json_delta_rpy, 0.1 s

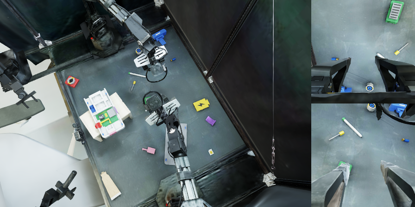R 89 -40 198, 7 86 -51, 96 9 28, 39. L 163 127 151, 13 -12 -98, -99 3 -14, 48. Camera -40 -298 1037, 13 27 -95, 90 -44 0

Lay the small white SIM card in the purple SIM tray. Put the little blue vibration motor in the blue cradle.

{"right": {"position": {"x": 7.2, "y": -5.5, "z": -3.9}, "rotation": {"roll": -1.1, "pitch": -0.3, "yaw": -0.1}, "grip": 0.65}, "left": {"position": {"x": 7.4, "y": 3.1, "z": -4.1}, "rotation": {"roll": 0.4, "pitch": 0.4, "yaw": -0.3}, "grip": 0.82}}
